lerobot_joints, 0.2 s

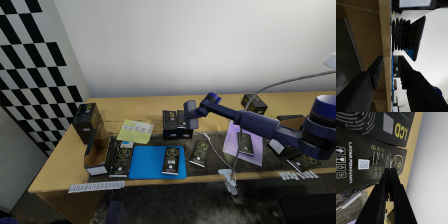R joints 5 95 -6 -31 57 40 -45, 840 -108 152, 70 12 -71, 70 12 71, 1. L joints 31 75 43 -79 42 106 132, 461 217 2, 100 3 -1, 1 0 100, 21. Base. Camera 170 0 744, 77 0 -64, 1 -100 1
{"right_j1.pos": 4.8, "right_j2.pos": 95.3, "right_j3.pos": -5.7, "right_j4.pos": -31.4, "right_j5.pos": 56.6, "right_j6.pos": 39.8, "right_j7.pos": -44.7, "right_grip.pos": 1, "left_j1.pos": 30.9, "left_j2.pos": 74.7, "left_j3.pos": 43.0, "left_j4.pos": -79.5, "left_j5.pos": 41.7, "left_j6.pos": 105.7, "left_j7.pos": 131.7, "left_grip.pos": 26, "forward.pos": 0.0, "left.pos": 0.0, "turn_left.pos": 0.0}

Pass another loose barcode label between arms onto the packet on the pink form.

{"right_j1.pos": 4.4, "right_j2.pos": 95.7, "right_j3.pos": -5.6, "right_j4.pos": -30.5, "right_j5.pos": 56.6, "right_j6.pos": 39.4, "right_j7.pos": -45.2, "right_grip.pos": 0, "left_j1.pos": 30.2, "left_j2.pos": 74.8, "left_j3.pos": 42.9, "left_j4.pos": -78.7, "left_j5.pos": 41.2, "left_j6.pos": 104.5, "left_j7.pos": 131.3, "left_grip.pos": 21, "forward.pos": -0.2, "left.pos": 0.0, "turn_left.pos": 0.0}
